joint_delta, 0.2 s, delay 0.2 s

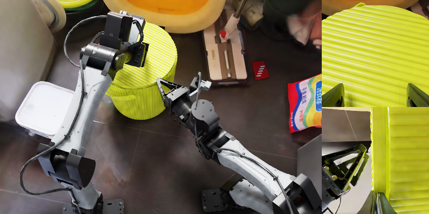R joints 34 61 31 29 2 90, 317 -24 281, 85 53 -2, -2 -1 -100, 5. L joints -23 101 111 -58 0 0, 425 46 308, 62 -27 -73, -40 -92 0, 64. Camera -102 19 1032, 41 -4 -91, -10 -100 0

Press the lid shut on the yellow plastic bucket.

R500508478533499500495 L500477418563499501501
